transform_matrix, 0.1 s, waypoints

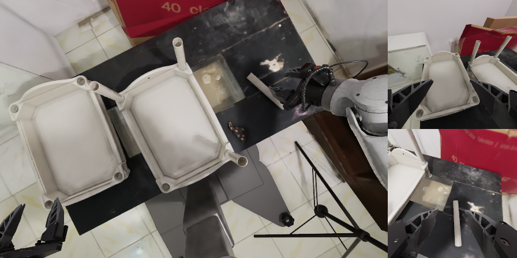R 294 -382 194, 56 19 -80, 35 -94 2, 57. L 254 307 310, 78 -20 -59, -25 -97 1, 79. Camera 251 -82 767, 4 -2 -100, -42 -91 0
right matrix: 0.750 0.345 0.564 0.294 0.290 -0.938 0.189 -0.382 0.595 0.021 -0.804 0.194; gripper: 0.057
left matrix: 0.569 -0.248 0.784 0.254 -0.140 -0.969 -0.204 0.307 0.810 0.006 -0.586 0.310; gripper: 0.079

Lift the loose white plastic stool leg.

right matrix: 0.839 0.394 0.375 0.248 0.363 -0.919 0.154 -0.424 0.405 0.007 -0.914 0.108; gripper: 0.056
